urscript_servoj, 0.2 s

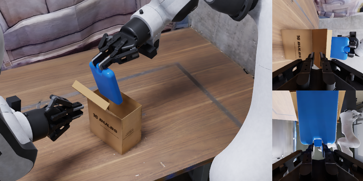R joints -10 16 0 -113 59 78 -1, 488 -107 307, -32 91 -26, -94 -33 1, 20. L joints -1 4 -9 -150 -112 117 20, 452 -12 199, 33 -91 -25, 9 -24 97, 16. Camera -221 134 806, 70 -34 -63, -43 -90 0
servoj([-0.1809, 0.2866, -0.0011, -1.9795, 1.0244, 1.3673, -0.0225]) # right
rq_move(195) # right
servoj([-0.0226, 0.0651, -0.1584, -2.6222, -1.9484, 2.0388, 0.3552]) # left
rq_move(208) # left

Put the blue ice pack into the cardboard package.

servoj([-0.1908, 0.3839, -0.0024, -1.9590, 0.9967, 1.3902, -0.1084]) # right
rq_move(254) # right
servoj([-0.0235, 0.0651, -0.1584, -2.6222, -1.9484, 2.0388, 0.3552]) # left
